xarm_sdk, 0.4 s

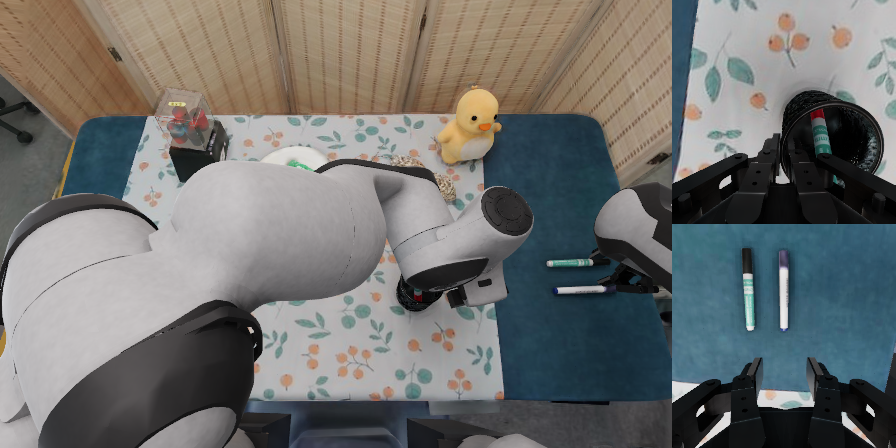R 360 -445 187, 0 0 -100, -100 -6 0, 40. L 357 -175 100, 1 1 -100, -25 97 0, 5. Camera 141 24 861, 40 2 -92, 3 -100 -1
right.set_servo_cartesian([360.2, -445.0, 186.5, 179.8, 0.0, -86.4])
right.set_gripper_position(396)
left.set_servo_cartesian([356.8, -174.5, 100.2, 179.8, 0.8, -165.6])
left.set_gripper_position(52)

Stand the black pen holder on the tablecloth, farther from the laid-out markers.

right.set_gripper_position(397)
left.set_servo_cartesian([352.4, -112.3, 134.2, 180.2, -0.1, -165.6])
left.set_gripper_position(0)
